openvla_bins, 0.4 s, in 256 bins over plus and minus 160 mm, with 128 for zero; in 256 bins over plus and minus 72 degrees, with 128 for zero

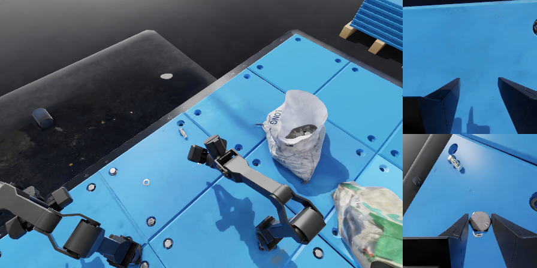R 12 92 936, -38 -7 92, 87 32 38, 23. L -527 290 797, -9 51 86, 74 -54 39, 44. Camera 944, -2 -54 -84

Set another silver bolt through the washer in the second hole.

171 127 152 162 141 84 0 128 128 128 128 128 128 130
